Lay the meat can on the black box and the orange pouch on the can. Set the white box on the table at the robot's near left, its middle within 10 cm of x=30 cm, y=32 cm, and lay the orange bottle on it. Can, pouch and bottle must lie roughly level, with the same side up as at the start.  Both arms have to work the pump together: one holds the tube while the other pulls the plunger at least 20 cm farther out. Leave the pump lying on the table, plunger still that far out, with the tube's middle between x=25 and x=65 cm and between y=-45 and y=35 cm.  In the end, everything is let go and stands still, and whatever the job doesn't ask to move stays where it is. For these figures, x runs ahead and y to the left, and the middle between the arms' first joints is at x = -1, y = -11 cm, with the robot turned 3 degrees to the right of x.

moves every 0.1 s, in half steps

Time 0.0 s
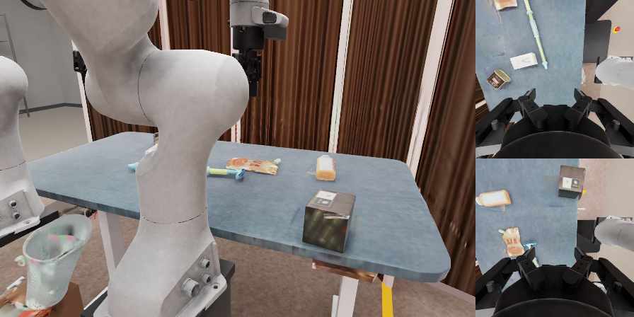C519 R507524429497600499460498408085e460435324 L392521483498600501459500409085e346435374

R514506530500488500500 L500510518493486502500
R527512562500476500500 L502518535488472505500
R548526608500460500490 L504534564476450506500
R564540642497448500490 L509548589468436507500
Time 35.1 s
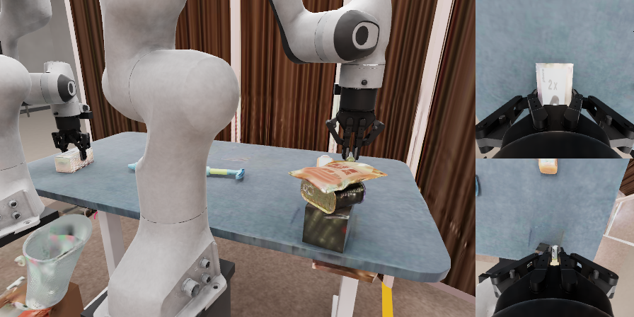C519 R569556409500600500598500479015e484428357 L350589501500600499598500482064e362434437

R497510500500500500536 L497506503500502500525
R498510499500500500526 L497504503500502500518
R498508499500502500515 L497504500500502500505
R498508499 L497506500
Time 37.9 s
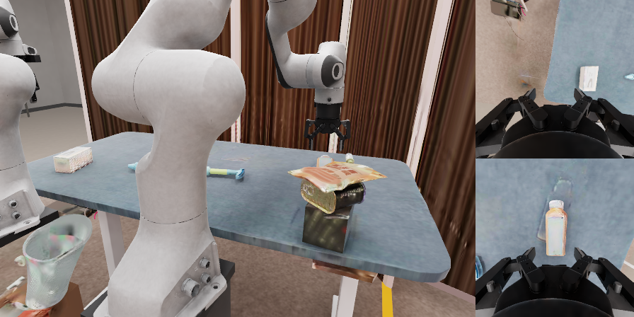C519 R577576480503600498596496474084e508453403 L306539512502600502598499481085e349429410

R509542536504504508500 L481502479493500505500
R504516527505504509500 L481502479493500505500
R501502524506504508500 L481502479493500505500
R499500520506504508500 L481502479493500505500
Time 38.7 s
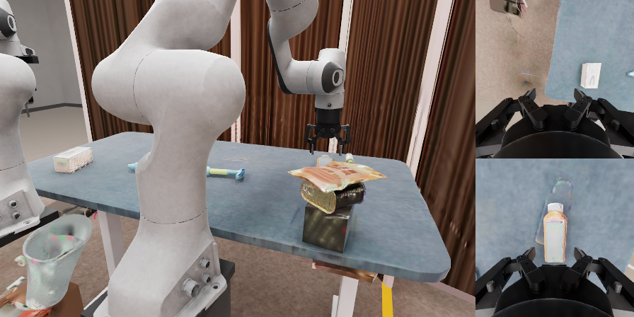C519 R578579481504600498596496473084e509456405 L304540510501600499598499481085e348429410

R497504516505502509500 L497498497
R497504516505502509500 L497498497
R497506513504502508500 L497498497
R499508510502500507500 L497496497
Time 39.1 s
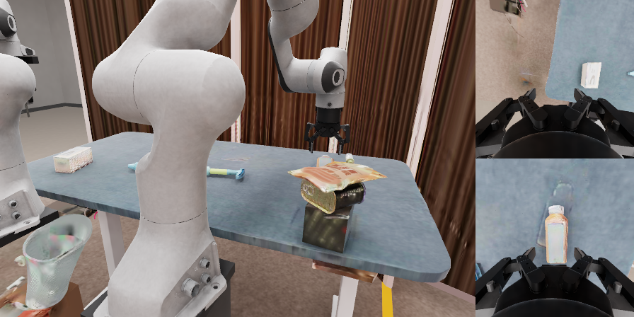C519 R577579483501600500596499471084e510456405 L304540510500600499598500480085e348429410

R500510506 L497496497
R500510503
R500508503
R499506504
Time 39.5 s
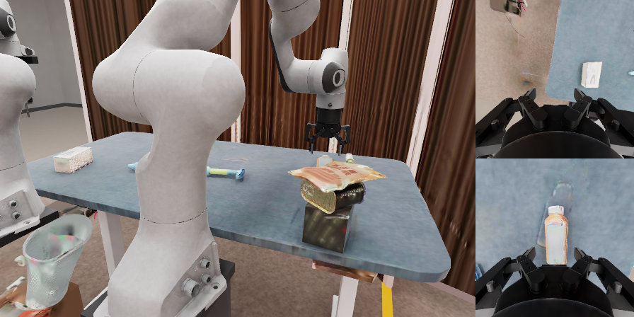C519 R577579483501600500596499471084e510456405 L303540510500600499598500480085e348429410

R499506504
R499506504
R499506502
R499506502
R499506502
R500504503
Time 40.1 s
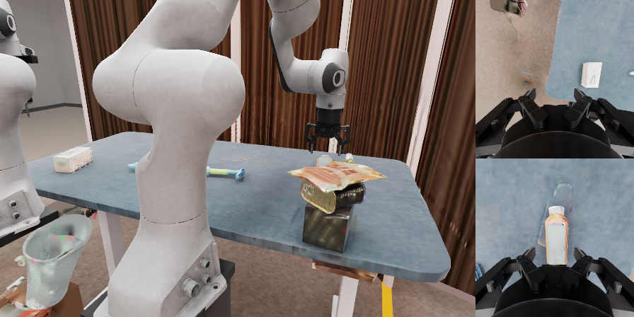C519 R577579483500600500596500471084e510457406 L303540510500600499598500481085e348429410

R500504503
hold
hold
hold
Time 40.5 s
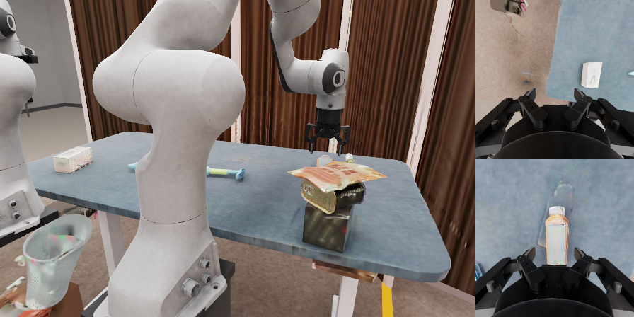C519 R577580483500600500596500471084e511457406 L303540510500600499598500481085e348429410

hold
hold
hold
R505514507
R511530512500498500500
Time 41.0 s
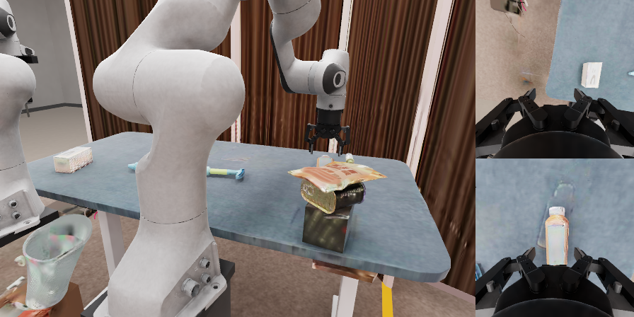C519 R578580484499600500596501472084e511458406 L303540510500600499598500481085e348429410

R513548513
R514562514
R511560512
R511554512
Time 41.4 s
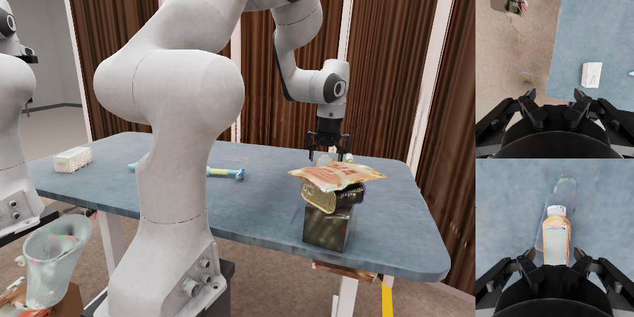C519 R578588484498600499596502473084e514463409 L303540510500600499598500481085e348429410

R509542511
R508532509
R506518508
R505506507
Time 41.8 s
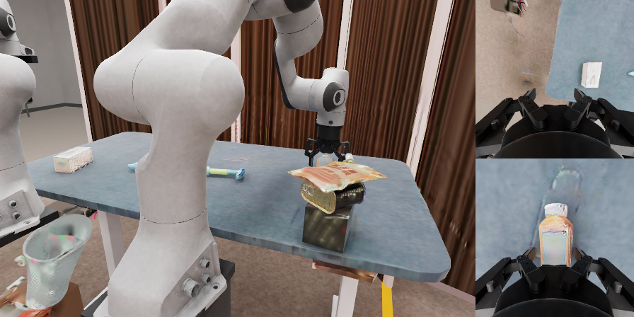C519 R579594485498600498596502473084e515466411 L303539510500600499598500481085e348429410

R505500507504500495460
R505496507504500495460
R505496507503500497460
R503498505503500497460
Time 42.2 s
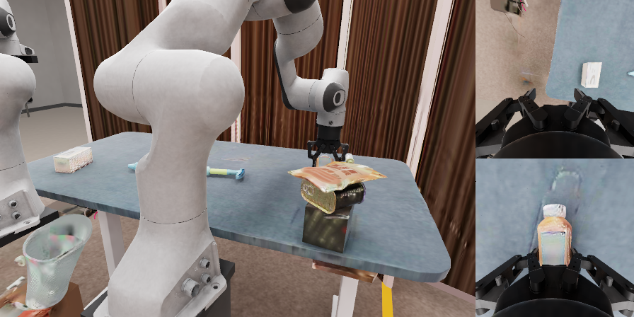C519 R579594485498600499596501473058e515466411 L303539510500600499598500481085e348429410

R503498503503500497460
R503498503503500497460
R503498503503500497460
R503498503
R503498503
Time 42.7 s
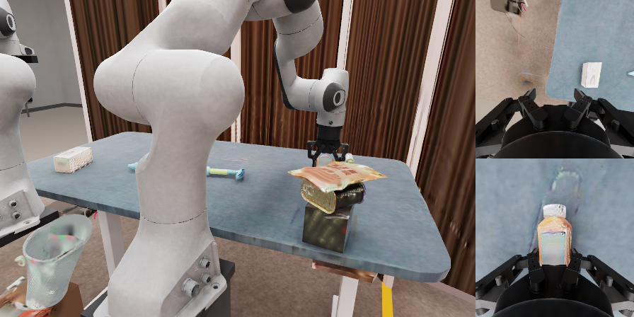C519 R579594485498600499596501473058e515466411 L303539510500600499598500481085e348429410

R503498503
hold
hold
hold
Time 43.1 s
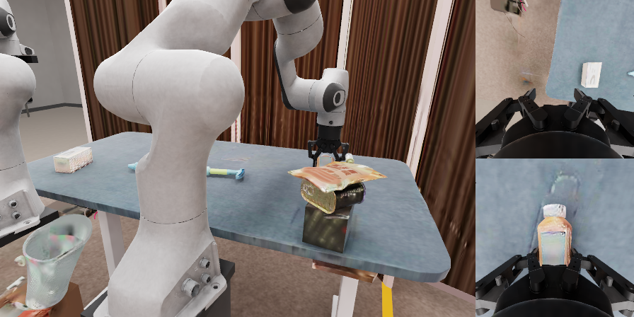C519 R580594486499600500596501473058e515466411 L303539510500600499598500481085e348429410

R497500497
R497500497
R497500497
R497500497
R497500497
R497500497
R497500497
R497500497
R497500497
R497500497
R497500497
R490468497
R481438497
R433428502
R387420504
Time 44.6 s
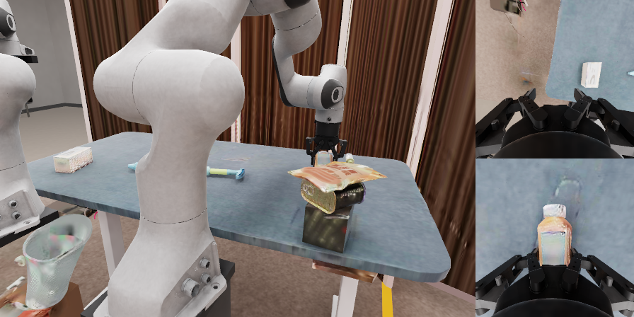C519 R576590487499600501596501473058e513463410 L303539510500600499598500481085e348429409

R344428502
R321440502496500499490
R318448496
R325454494
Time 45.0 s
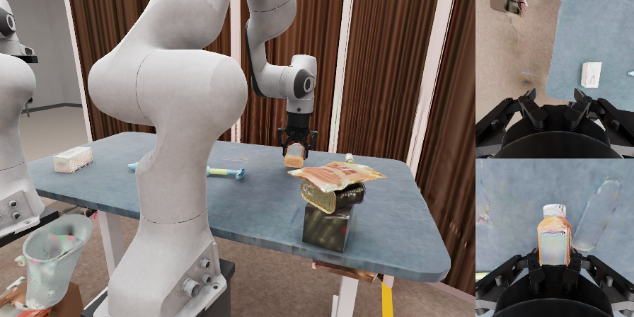C519 R549583490497600501597503474058e502453407 L303539510500600499598500481085e348429409

R335456492497500495490
R342458493498500493490
R346458494500500494490
R345458495500502494490
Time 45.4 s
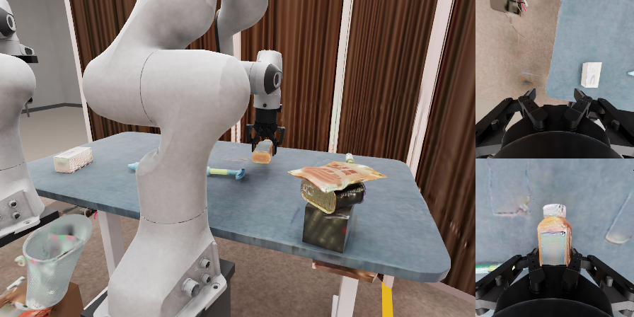C519 R522580491497600500597503476058e492446403 L303539510500600499598500481085e348429409

R345460498500502494490
R345462501498502493490
R346464504498500493490
R346466506500500494490
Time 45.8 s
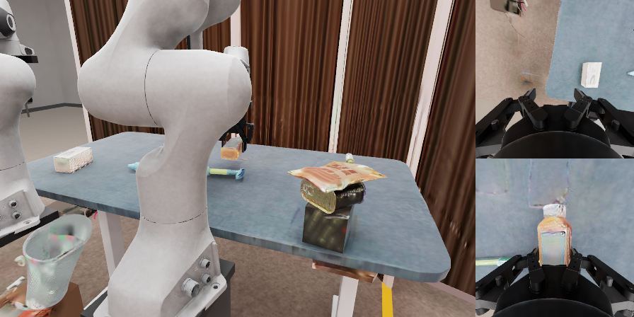C519 R495577492497600500597503476058e483443401 L303539510500600499598500481085e348429409

R347468508500500494490
R350468508500502494490
R350470508501502493490
R349470509499502492490
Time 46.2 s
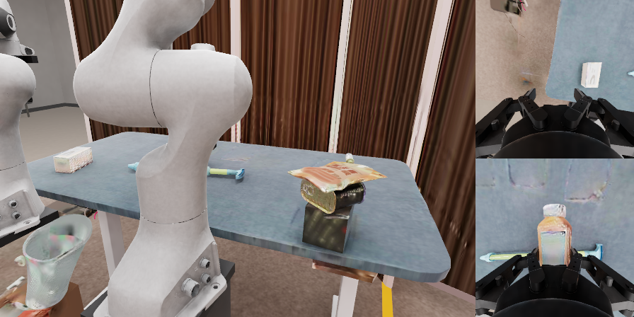C519 R469575493497600500597503477058e476441400 L303539510500600499598500481085e348429409

R349470512498502493490
R348470516498502493490
R349470522498502493490
R349472527498502493490
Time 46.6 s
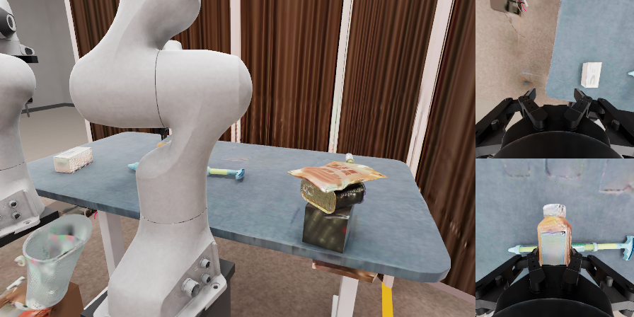C519 R445572493497600501597503478058e469441400 L303539510500600499598500481085e348429409

R348480532498502493490
R346488538498502493490
R343496541498502493490
R341500544498502493490
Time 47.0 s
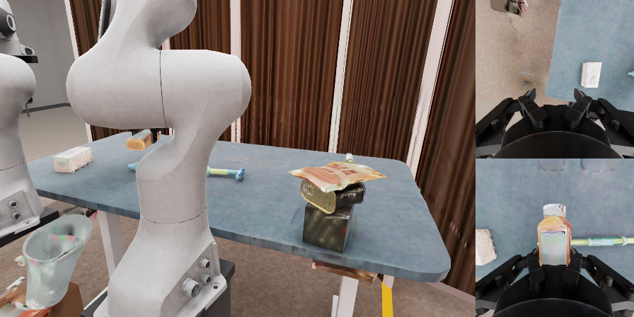C519 R417569493497600501598503479058e461444402 L303539510500600499598500481085e348429409

R339504545498502493490
R338504547498502493490
R340504548498502493490
R338504550498502493490
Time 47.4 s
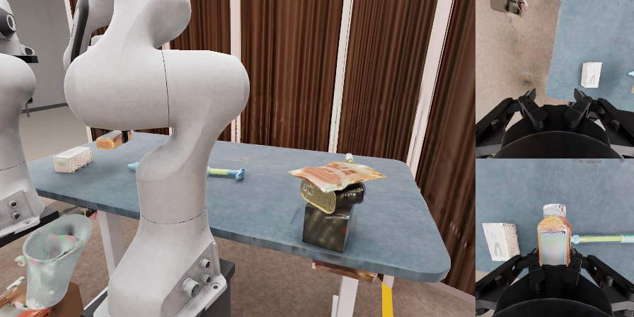C519 R391569494496600500598504481058e452451407 L303539510500600499598500481085e348429409

R335504550501504493490
R334506552501504493490
R337506551501504493490
R340506551501504493490
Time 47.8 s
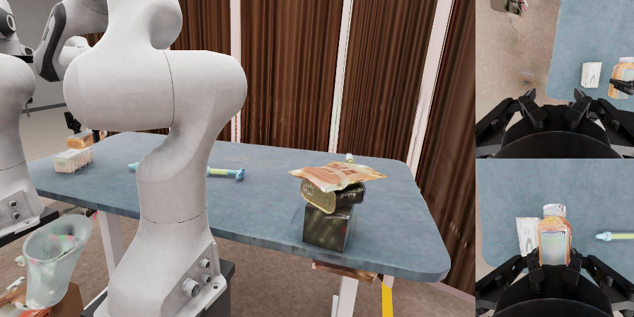C519 R365569496496600499598504482058e441463412 L303539510500600499598500481085e348429409

R375518549502504491490
R409532549504506493490
R454542545504506493490
R488544542504506493490
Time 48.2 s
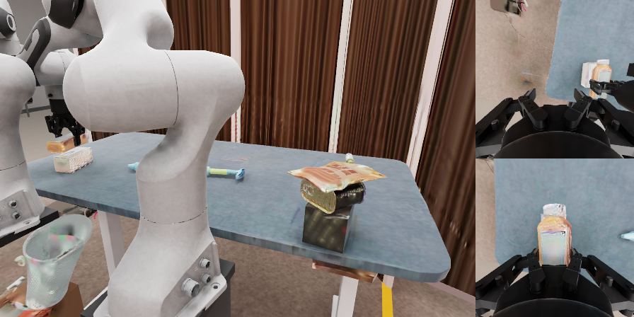C519 R349574498496600499598504483058e432476416 L303539510500600499598500481085e348429409

R508534538502506491490
R511522533505506491490
R510506529505506491490
R507498526506504492490
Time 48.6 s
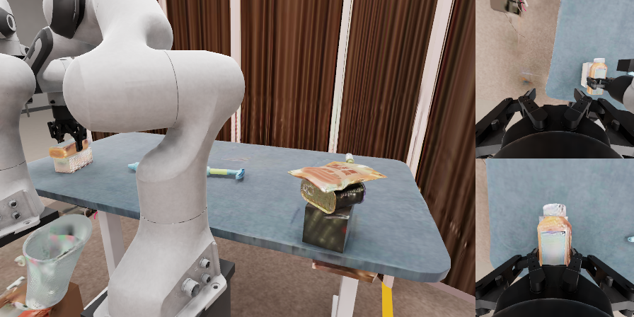C519 R350578499496600498598503482058e431480417 L303539510500600499598500481085e348429409

R508498525504504493490
R508498525504504493490
R508496525504504493490
R508496525504504493490
R509496523504504493490
R509496523504504493490
R508496522504504493490
R508496522504504493490
R508496522504504493490
R508496522504504493490
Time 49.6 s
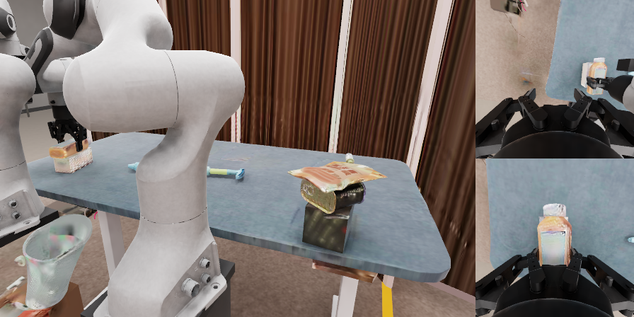C519 R350578499497600498598503482058e431480417 L303539510500600499598500481085e348429409

R508496522504504493490
R505496522505504494490
R502496520504504495490
R498494514
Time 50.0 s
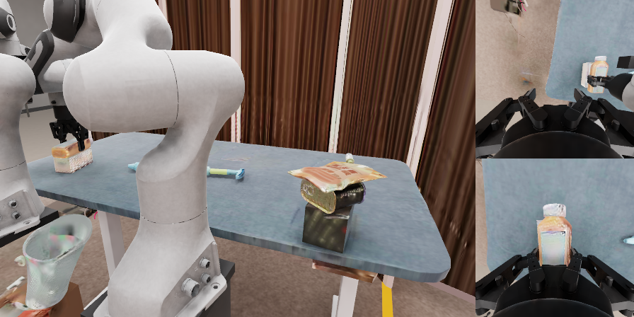C519 R351579501499600499598500481058e430482418 L303539510500600499598500481085e348429409

R498494512
R497494510
R497494510
R498494509
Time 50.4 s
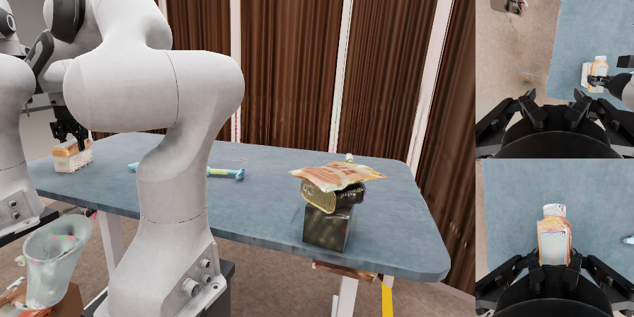C519 R351579501500600499598500481058e430482418 L303539510500600499598500481085e348429409

R498494509
R498494509
R498494509
R498494509
R498494509
R496496507
R496496505
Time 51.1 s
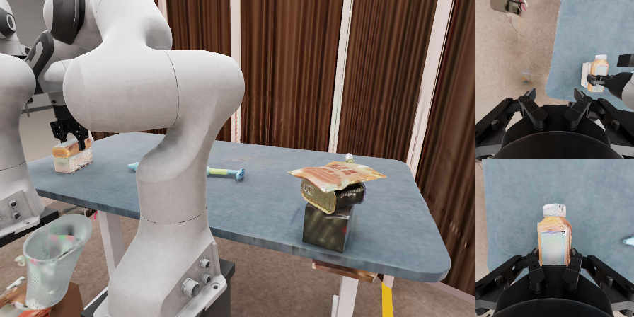C519 R351579502500600500598500480058e430483418 L303539510500600499598500481085e348429409

R497496503
R499496502
R499496502
R499496502
R499500502
R500506500
R500504500
R500504500
R500504500500500500527
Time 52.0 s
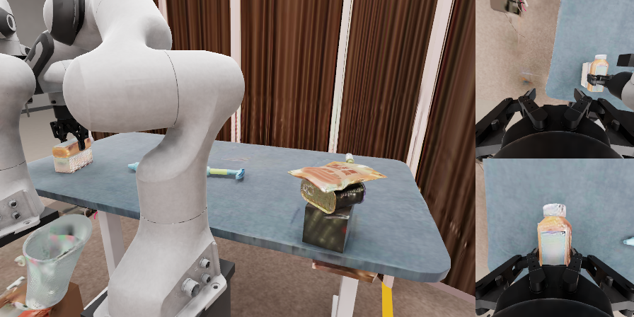C519 R351579502500600500598500480058e430483418 L303539510500600499598500481085e348429409

R500504500500500500527
R500504500500500500527
R500504500500500500522
R497502500502500501510
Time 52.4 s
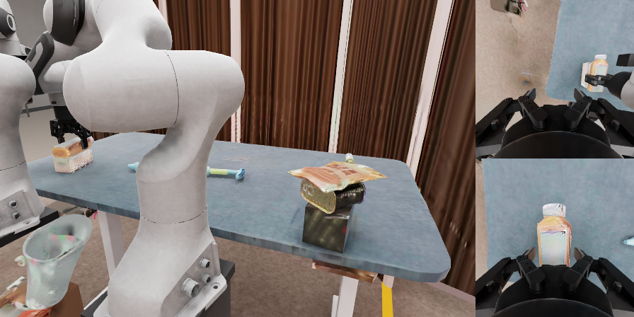C519 R351579502500600500598500480085e430483418 L303539510500600499598500481085e348429409

R497502500
hold
hold
hold
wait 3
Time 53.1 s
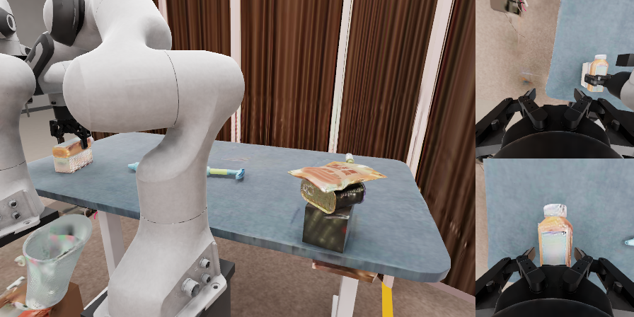C519 R350579503500600500598501480085e430483418 L303539510500600499598500481085e348429409

R504468498
R507436495
R554420488498514499500
R603412477498530499500
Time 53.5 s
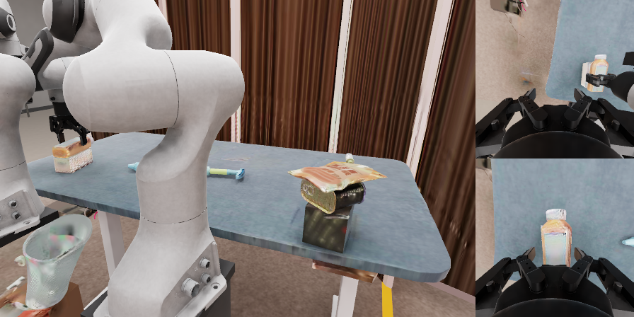C519 R351574504499600502597502477085e431480417 L303539510500600499598500481085e348429409

R656430461494542498494 L534506494500510500500
R688448447493548499494 L567510488500522500500
R703466432492552501492 L619518480500538500500
R703478422492554504500 L655522474501552498500
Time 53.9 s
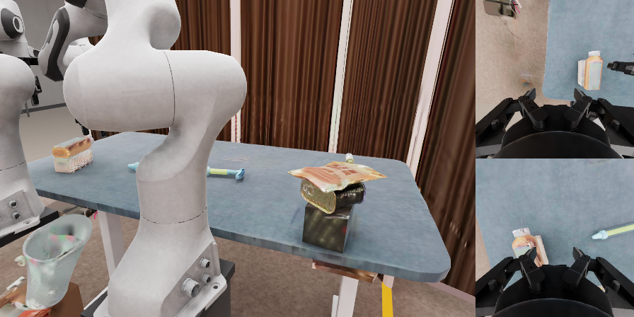C519 R371568505501600503591500458079e440465414 L310541509499600498596500473085e348429407

R700484417493556505494 L676526467501558498493
R694484415493556505500 L680526463503562497493
R690486417493556505494 L676530462503564497491
R686488418495556506500 L670532462503566497500
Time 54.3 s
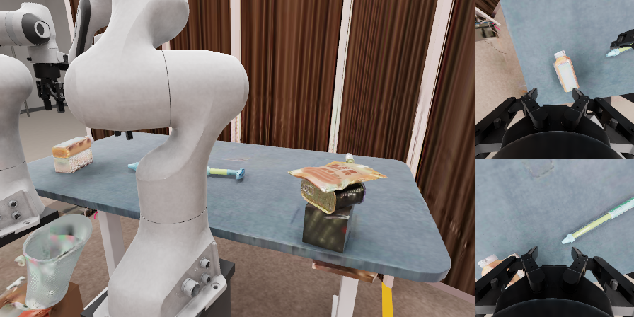C519 R403567499502600502573500432072e453450406 L341546504499600499582500443076e349429399

R682490423496556505494 L667538463501566498495
R679494423498556506500 L666540464501566498500
R677496426498558506494 L664544466500564500495
R674496426496558507500 L666546467498564499500
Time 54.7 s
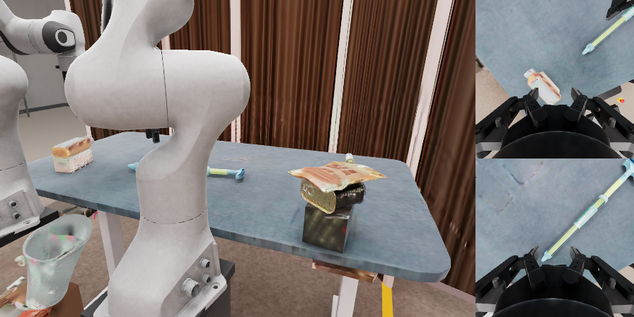C519 R430568493503600502552500415066e462442399 L367552499498600501560502420071e349429398

R673498428496558507494 L665550468497562497495
R670500431498558509500 L668556471495562496500
R669506433499558507494 L667566475494562498495
R666510433499556507500 L667576478493562499500
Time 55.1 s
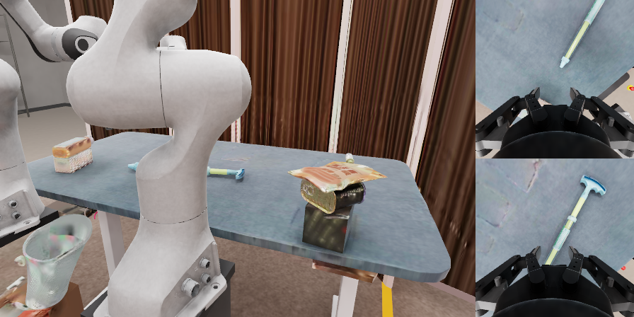C519 R458570488503600501526500403060e469438394 L393557493499600503531503405066e352428402

R662514435499556507494 L667586481492562501495
R658514436499558507500 L668592484490562502500
R651518438501558508494 L664594491492560504495
R647522440501558508500 L664598497492560504500
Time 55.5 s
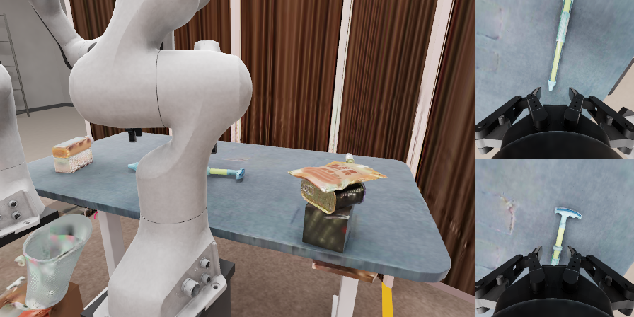C519 R481573483503600500502500400055e474437393 L414565488500600503503503400062e361428412

R602538450501542508500 L625604503492544504500
R560552459500528506500 L586610509490526502500
R516546472500516506500 L545588514490512502500
R493536481499510507500 L521562518493506502500
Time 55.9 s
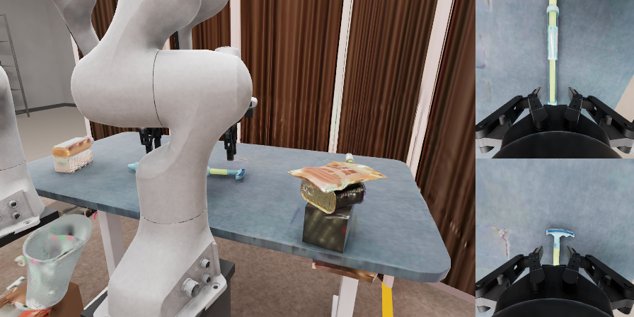C519 R496579478503600500486501401052e478438394 L429577486499600502485502401060e376431424

R486524486499506507500 L513538516494504500500
R486512488499506507500 L513522513
R488506490500506506500 L511518512
R488504490500506506500 L509518511
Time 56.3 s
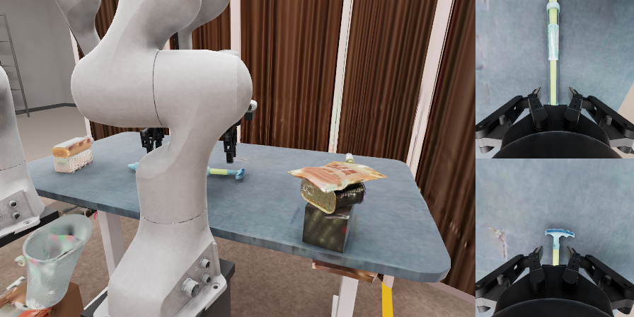C519 R496580478503600500485501401052e478439395 L430579487499600502484502401060e378432425

R489504488500506506500 L511518509494500500500
R489506488499504507500 L511518509494500500500
R487506487499504507500 L511518509494500500500
R487506487499504507500 L509518508494500500500
R487506487499504507500 L509518508494500500500
R489506488499504507500 L508520506494500500500
R490506487499504507500 L508520506494502500500
R493506486 L506520505494502500500
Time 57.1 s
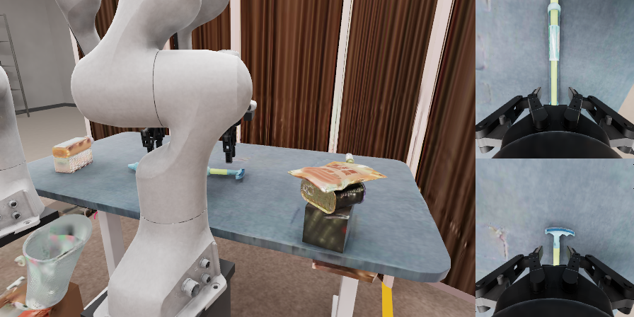C519 R495580479502600501484501401052e478439395 L430579487499600502484502401060e378432425

R493506486 L508520506494502500500
R494506485 L508520506494500500500
R494506485 L508520506494500500500
R496506486 L506520505494500500500
R495504488 L506520505494500500500
R495504488 L506520505494500500500
R495504488 L506520505
R495504488 L506520505
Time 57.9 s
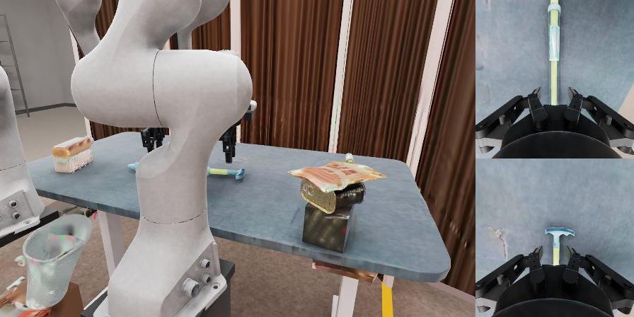C519 R495580478501600501484501401052e478439395 L430579487500600501485501401060e379433426

R495504488 L506518505
R497504487 L506514505
R499502489 L505506504
R501500493
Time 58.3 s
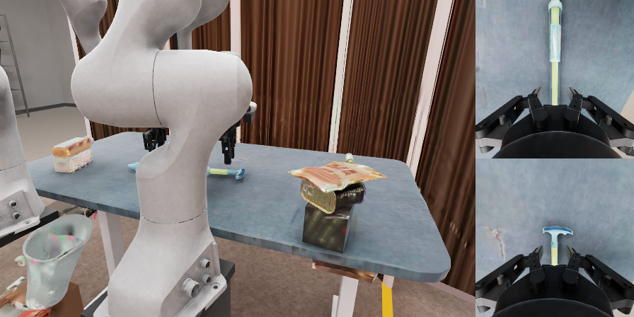C519 R495581477500600500483500401052e478439395 L431582488499600500484500401060e381434428

R501498496 L498496499
L497494497
L497494497
L497494497
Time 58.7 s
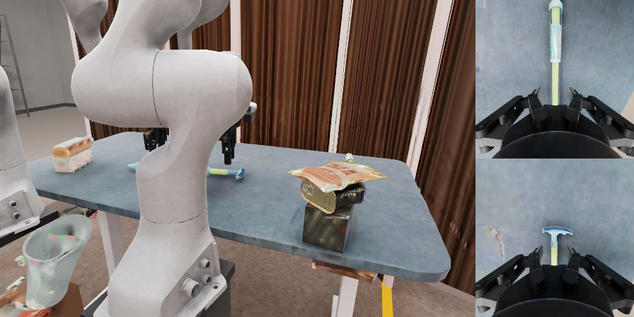C519 R495581477500600500483500401052e478439395 L431582488499600500484500401060e382434429

L497494497
L497494497
L497494497
L497494497
L497494497
R504516498 L497512500
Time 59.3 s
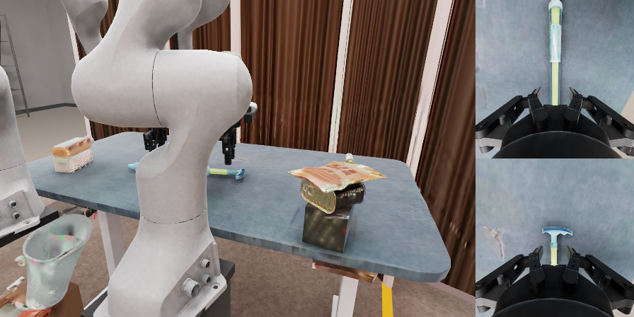C519 R495581477499600500484500401052e478439395 L431582488499600500484500401060e382434429

R507534498 L497532503500502500500
R507550498 L497548503
R507564501 L499564504
R506566505 L500562506
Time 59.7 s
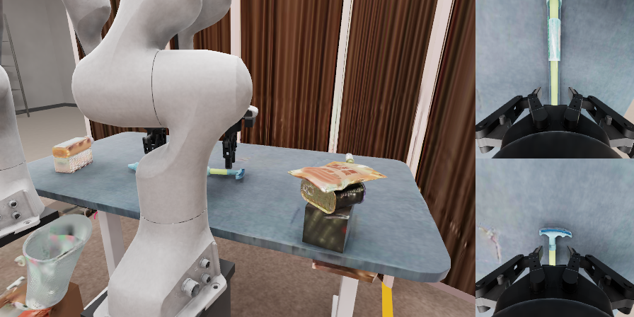C519 R495585476499600501483501401052e479440397 L430587488499600499483499401060e384436431

R505562507 L502556507
R504548511 L504538508
R503532513 L506522508
R503520515 L508510509
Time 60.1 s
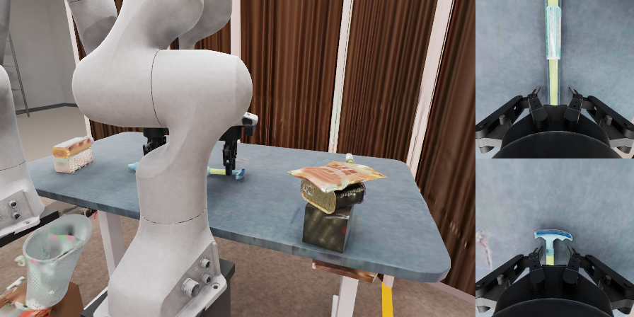C519 R495590474499600500483500401052e479442401 L430592488498600498483498401060e388438435

R504514517 L506504508
R504512517 L506504508
R504512517 L505504507
R504512517 L503504505
R504512517 L503504505
R504512517 L503504505
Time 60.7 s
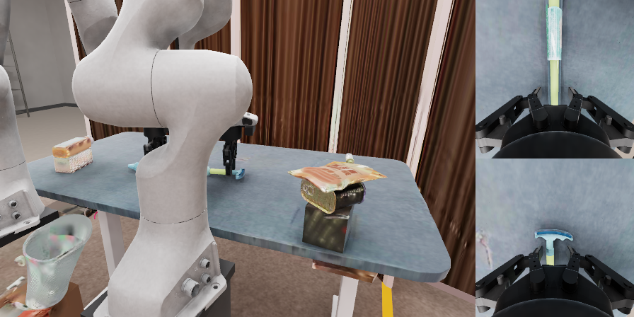C519 R495590475499600501483500401052e479442401 L430592488498600499483498401060e388439435

R503512515 L503504505
R503512513 L503504505
R502512507 L503504505
R502508504 L500506503
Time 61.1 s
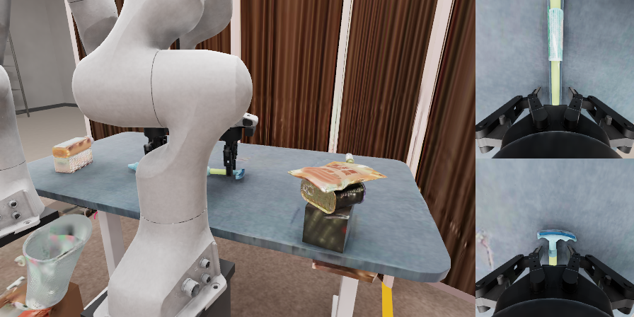C519 R496592476499600501483500401052e479443402 L431592489499600499483499401060e388439435

R500504503 L500506500
L500504500
hold
hold
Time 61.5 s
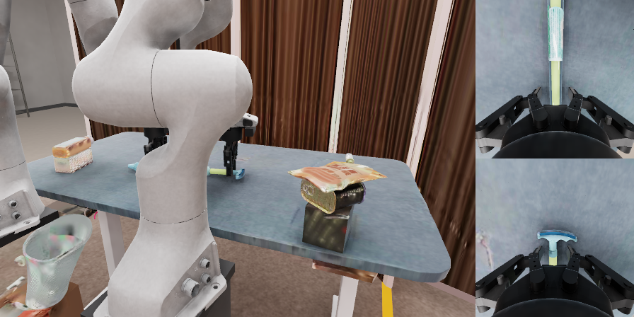C519 R496592476499600500483500401052e479443403 L431592489499600500483499401060e388439435

R500502503498502499460 L502502501500500500460
R499502502498502499460 L502502501500500500460
R500502500498502499460 L502502501500500500460
R500502500498502499463 L502502501500500500460
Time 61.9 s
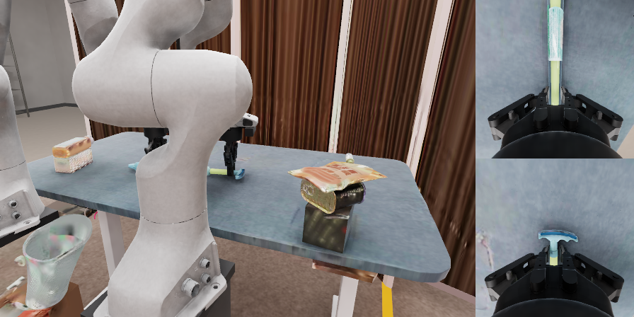C519 R496592477499600501483501401019e479443403 L431592489499600500483499401026e388439435

R500502500498502499477 L502502501500500500474
R500502497498502499484 L500502500500500500475
R500502497498502499484 L500502500500500500475
R500502497498502499484
R500502497
R500502497
R500502497
R500502497
R500502497
R500502497
R500502497
